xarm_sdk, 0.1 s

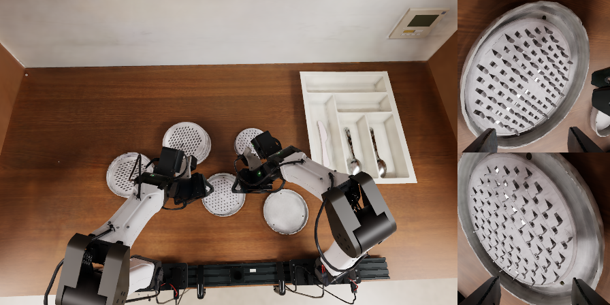R 245 -13 50, -16 56 -81, 12 -80 -58, 42. L 236 93 76, 8 -58 -81, 15 -80 58, 42. Camera 35 45 931, 36 -3 -93, -3 -100 2
right.set_servo_cartesian([245.2, -13.0, 50.0, -144.3, 3.7, 11.2])
right.set_gripper_position(382)
left.set_servo_cartesian([236.5, 93.3, 76.3, 144.3, 1.3, 10.0])
left.set_gripper_position(382)

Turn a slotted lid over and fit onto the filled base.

right.set_servo_cartesian([260.2, -30.1, 52.2, -147.2, 1.7, 10.1])
right.set_gripper_position(374)
left.set_servo_cartesian([232.3, 106.5, 65.7, 147.0, 2.1, 11.0])
left.set_gripper_position(379)
